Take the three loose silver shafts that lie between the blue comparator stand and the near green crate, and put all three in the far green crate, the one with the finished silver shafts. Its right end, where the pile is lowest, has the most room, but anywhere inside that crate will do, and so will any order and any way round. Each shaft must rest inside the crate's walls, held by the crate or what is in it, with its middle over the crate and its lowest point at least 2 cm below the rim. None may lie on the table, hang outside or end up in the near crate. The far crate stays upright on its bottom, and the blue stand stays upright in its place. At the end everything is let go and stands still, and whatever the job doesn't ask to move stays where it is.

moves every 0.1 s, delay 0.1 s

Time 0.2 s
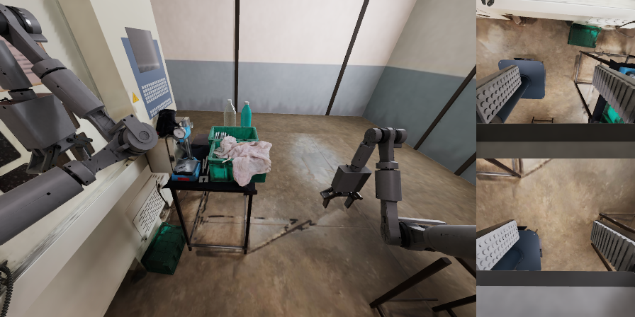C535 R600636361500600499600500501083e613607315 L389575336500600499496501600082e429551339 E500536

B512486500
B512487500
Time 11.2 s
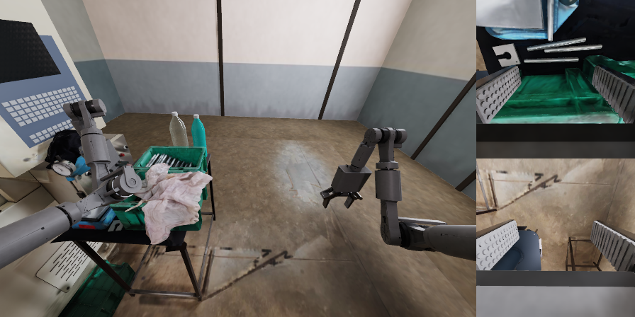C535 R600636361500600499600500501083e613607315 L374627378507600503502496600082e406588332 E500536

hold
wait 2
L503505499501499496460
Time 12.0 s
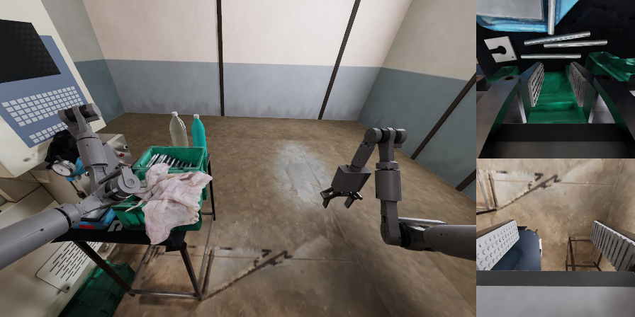C535 R600636361500600499600500501083e613607315 L375631378515599505498495600025e405590331 E500536

L504511499500498495483
L505512500501498496500
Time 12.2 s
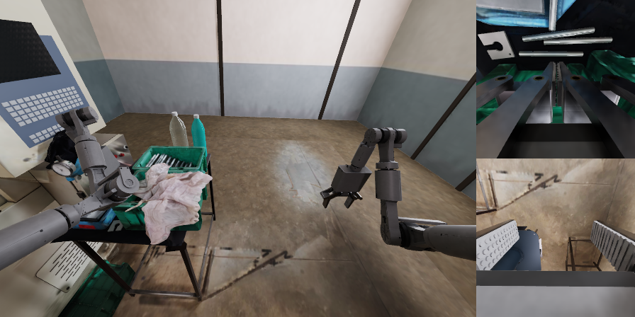C535 R600636361500600499600500501083e613607315 L376633378519598506497495600001e405590331 E500536

L505513499500498496500
L505514499500498496500e494511493
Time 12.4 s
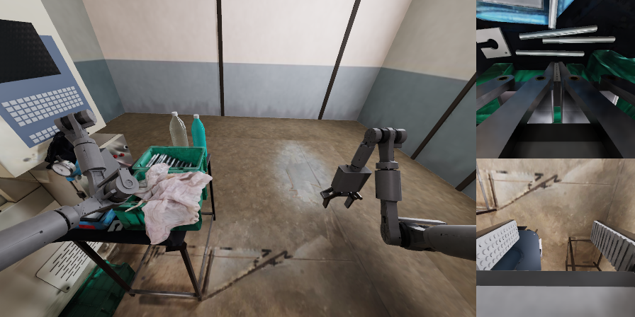C535 R600636361500600499600500501083e613607315 L377635378521597507495494600000e405591330 E500536

L505513500501498496500e492513492
L503514499500499497500
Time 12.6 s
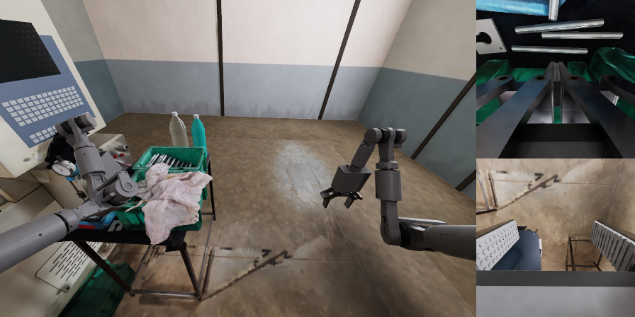C535 R600636361500600499600500501083e613607315 L379639378526596508493494600000e404594328 E500536

L504513499500498497500
L505513500500498497500
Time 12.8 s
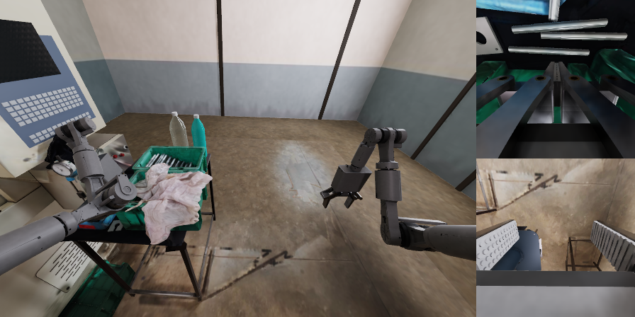C535 R600636361500600499600500501083e613607315 L379642378527596508492494599000e403596327 E500536

L505513502500498497500
L505513503501498498500e494512491
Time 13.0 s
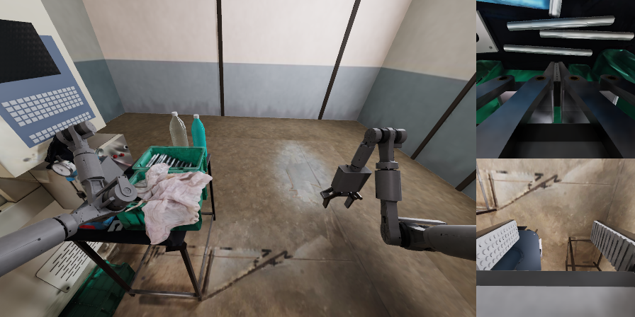C535 R600636361500600499600500501083e613607315 L380644378529595509490494599000e403597326 E500536

L503508501e492511491
L500509499500499499500
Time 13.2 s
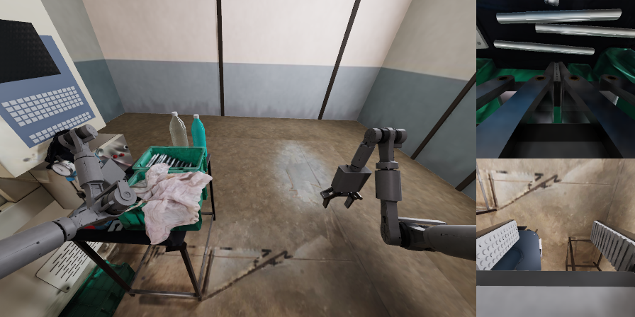C535 R600636361500600499600500501083e613607315 L381647379531595510488493599000e402599325 E500536

L503511502500498498500
L503509501
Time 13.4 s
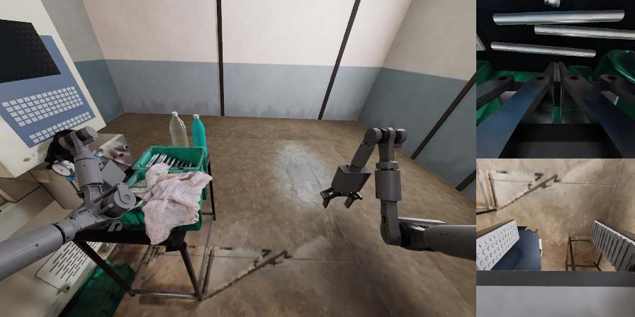C535 R600636361500600499600500501083e613607315 L382649379532594511487493599000e402601324 E500536

L504508502500499499500
L504508503e494508493
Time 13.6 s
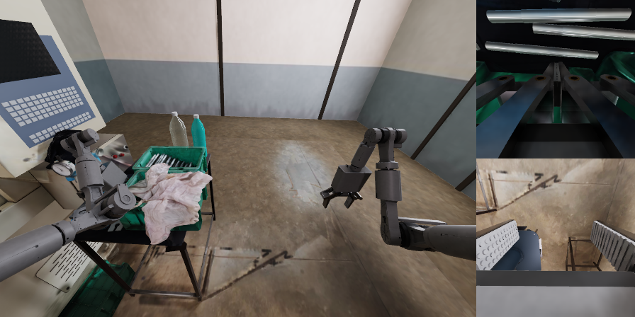C535 R600636361500600499600500501083e613607315 L382650380532594511486493599000e402601323 E500536

L503507502500499499500e492509492
L500507501
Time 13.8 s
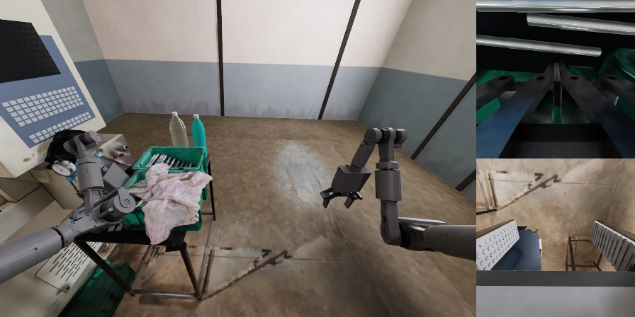C535 R600636361500600499600500501083e613607315 L384652381533594512485493599000e401603322 E500536

L499504501
L498502500
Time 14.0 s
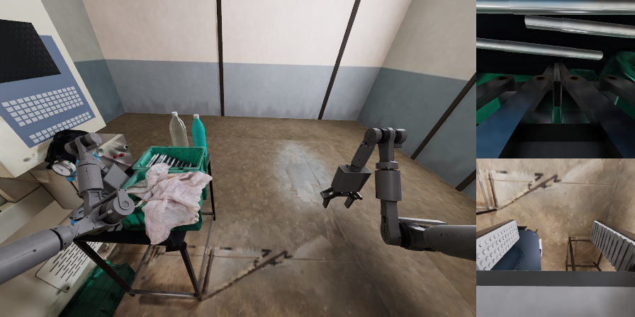C535 R600636361500600499600500501083e613607315 L384654381533594512485493599000e400604321 E500536

L494501501500500501500
L492501503500499503500
